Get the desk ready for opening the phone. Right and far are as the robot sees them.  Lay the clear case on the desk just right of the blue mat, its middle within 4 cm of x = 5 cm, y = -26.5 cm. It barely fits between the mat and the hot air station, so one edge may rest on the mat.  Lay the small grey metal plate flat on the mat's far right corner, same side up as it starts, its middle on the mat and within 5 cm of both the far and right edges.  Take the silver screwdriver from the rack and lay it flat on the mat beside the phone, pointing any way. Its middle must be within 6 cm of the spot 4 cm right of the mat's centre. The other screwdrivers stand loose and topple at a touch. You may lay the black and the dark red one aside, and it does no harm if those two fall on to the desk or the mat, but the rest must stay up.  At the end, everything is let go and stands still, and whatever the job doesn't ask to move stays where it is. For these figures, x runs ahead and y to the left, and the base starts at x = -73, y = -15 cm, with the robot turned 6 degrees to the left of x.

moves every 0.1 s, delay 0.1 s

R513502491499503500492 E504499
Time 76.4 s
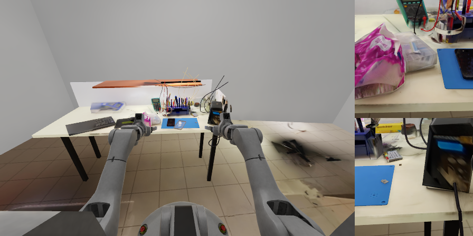C527 R563618437503548588600502495117e551595280 L438617431497542591600499503119e437595280 E500527

R525502482499505500492
R542506469498508500481
R552508460497510500486
R557509456497512500478
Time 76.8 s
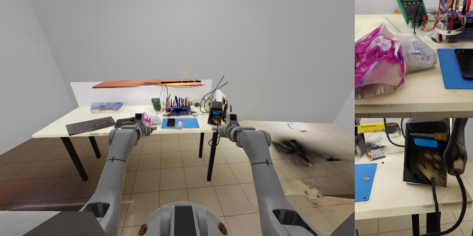C527 R577618427511549586599503485095e551597275 L438616431497542591600499503119e437595280 E500527

R555509456497512500486
R555510456497511500478
R556510455497511499487
R556509455497511499479
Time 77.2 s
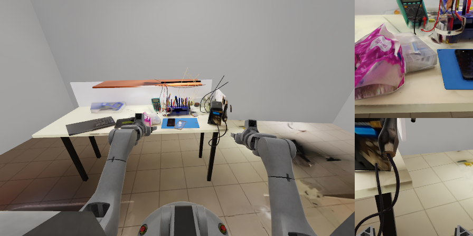C527 R600620410525552582595502470065e553600267 L438616431497542591600499503119e437595280 E500527

R556509455497511500486
R556508456497512500478
R554508457497511500486
R544507465497509500485
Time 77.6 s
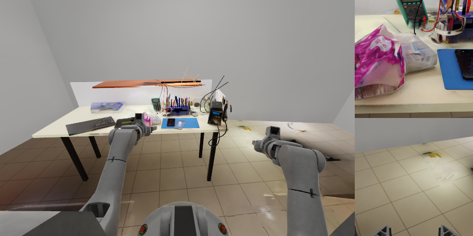C527 R623622393538554575589500455035e554602262 L438616431497542591600499503119e437595280 E500527

R534506472498507500493
R517503485499504500500
R505502494
R500502498
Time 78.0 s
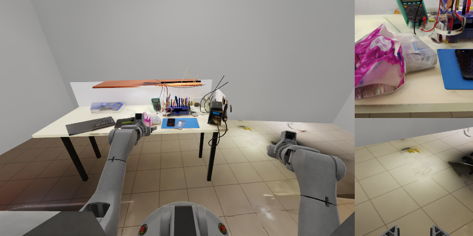C527 R631624387542555572586499450028e555602260 L438616431497542591600499503119e437595280 E500527

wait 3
B504502503
B509505507
B513507510
B517509511
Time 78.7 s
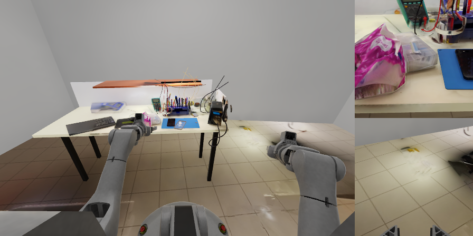C527 R630624388542556572587499450028e555602262 L437616432497542591600499504119e437595280 E500527

B519510512
B519511512
B520511512
B520511512
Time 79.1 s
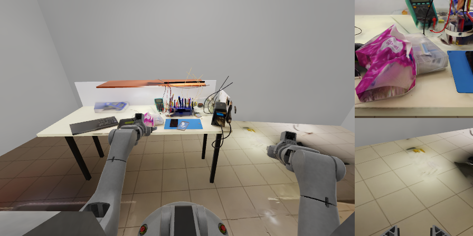C527 R633623389543556571586499449028e556601263 L440615435498542591600499503119e438594283 E500527

B520511511
B520511511
B520511512
B520511512
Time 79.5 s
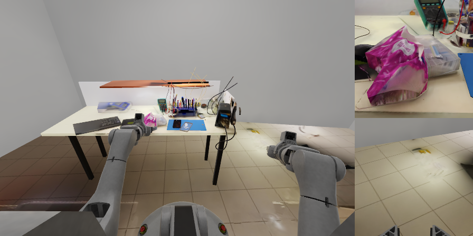C527 R634624394542556572586499450028e559602267 L441616438497542591600499504119e441595286 E500527

B520511512
B520511512
B520511512
B520512512
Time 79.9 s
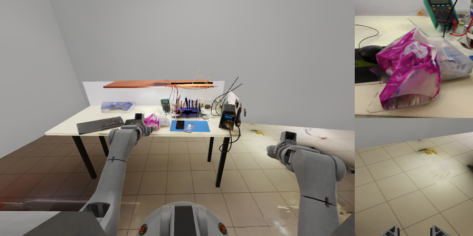C527 R626625391542556572586499450028e551603264 L433617435497542591600499504119e433595283 E500527

B520511512
B520511512
B520511512
B520511512
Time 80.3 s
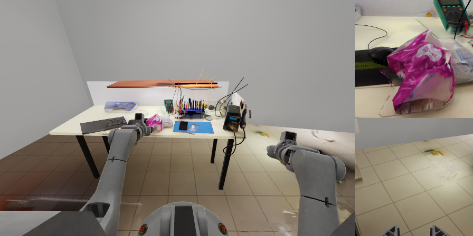C527 R633625390543556571586499449028e556603265 L440617436498542591600499503119e438595285 E500527

B520511512
B520511511
B520511512
B520511512
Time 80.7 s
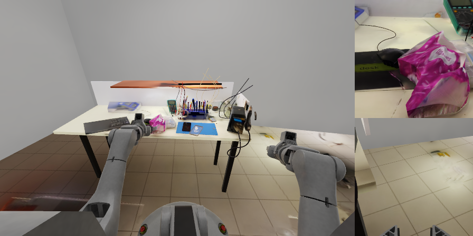C527 R633619393543556571585499448028e555598268 L440612441499542591600499502119e437590289 E500527

B520511512
B520511512
B520511512
B520511512
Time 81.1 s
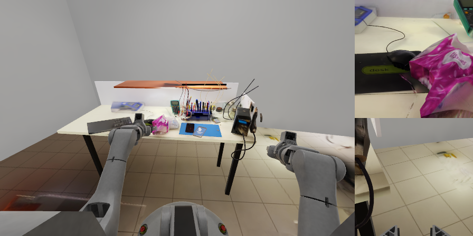C528 R632625389542556572587499450028e557603263 L439617433497542591600499504119e439595281 E500527

B520511512
B520511512
B520511512
B520511512
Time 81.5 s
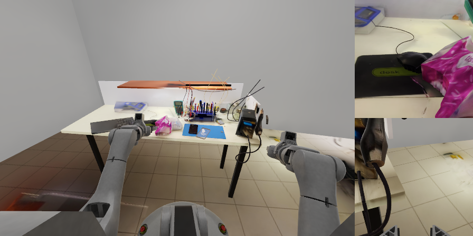C527 R634620394542556572587499450028e559598268 L441612438497542591600499504119e441591286 E500527

B520511511
B520511511
B520511512
B520511512
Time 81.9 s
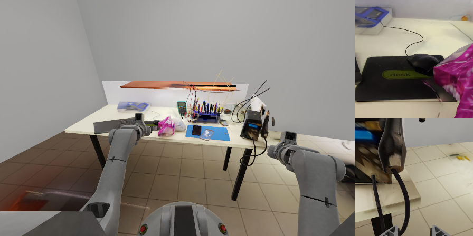C527 R634619392542556572587499450028e558597266 L441611436497542591600499504119e440589284 E500527

B520511512
B520511512
B520511512
B520511512
